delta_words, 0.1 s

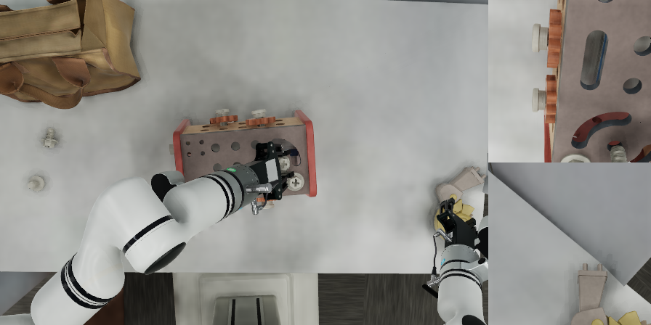R 417 765 -201, 43 85 31, 71 -11 -69, 50. L 65 661 -89, 50 86 8, -17 1 99, 31. Camera 858, 0 99 -13, 100 0 0

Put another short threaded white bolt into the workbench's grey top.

R right 0 tipaway 0 open 1 L down 3 near 1 tipaway 0 close 13
